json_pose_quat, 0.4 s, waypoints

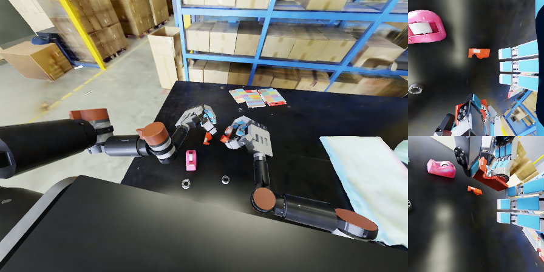R 532 -33 146, 16 55 -82, -90 43 12, 67, tips -99 -51 144, -129 -154 145, -84 -144 139, -56 -159 135. L 576 71 146, -3 -53 -84, 89 37 -27, 68, tips -101 56 141, -114 138 143, -87 156 142, -56 166 137. Base. Head 12 52. Camera 129 13 650, 61 14 -78, 21 -98 -1
{"right": {"position": [0.532, -0.033, 0.146], "rotation": [0.220, -0.494, 0.816, 0.205], "gripper": 0.067, "thumb": [-0.099, -0.051, 0.144], "index": [-0.129, -0.154, 0.145], "middle": [-0.084, -0.144, 0.139], "ring": [-0.056, -0.159, 0.135]}, "left": {"position": [0.576, 0.071, 0.146], "rotation": [0.131, 0.502, 0.819, -0.246], "gripper": 0.068, "thumb": [-0.101, 0.056, 0.141], "index": [-0.114, 0.138, 0.143], "middle": [-0.087, 0.156, 0.142], "ring": [-0.056, 0.166, 0.137]}, "base": [0.000, 0.000, 0.000], "head": [0.201, 0.901]}

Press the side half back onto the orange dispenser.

{"right": {"rotation": [0.220, -0.494, 0.815, 0.205], "gripper": 0.065, "thumb": [-0.099, -0.050, 0.144], "index": [-0.129, -0.153, 0.145], "middle": [-0.083, -0.144, 0.139]}, "left": {"position": [0.586, 0.095, 0.112], "rotation": [0.050, 0.560, 0.823, -0.081], "gripper": 0.093, "thumb": [-0.102, 0.051, 0.143], "index": [-0.123, 0.152, 0.144], "middle": [-0.096, 0.171, 0.143], "ring": [-0.065, 0.181, 0.139]}, "head": [0.199, 0.899]}
